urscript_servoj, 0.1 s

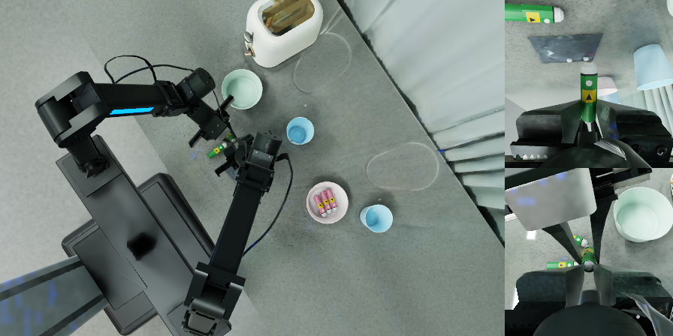R joints 34 118 85 -34 -26 130, 341 78 147, 0 57 -82, 100 -1 0, 10. L joints -4 105 45 1 51 64, 341 98 124, 25 -79 -56, 97 21 14, 17. Camera 304 -56 1131, 4 5 -100, 82 -58 0
servoj([0.5975, 2.0662, 1.4853, -0.5888, -0.4590, 2.2723]) # right
rq_move(225) # right
servoj([-0.0682, 1.8274, 0.7781, 0.0176, 0.8844, 1.1166]) # left
rq_move(202) # left

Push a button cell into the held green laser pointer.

servoj([0.6005, 2.0684, 1.4868, -0.5900, -0.4592, 2.2695]) # right
rq_move(255) # right
servoj([-0.0706, 1.8271, 0.7783, 0.0188, 0.8880, 1.1170]) # left
rq_move(255) # left
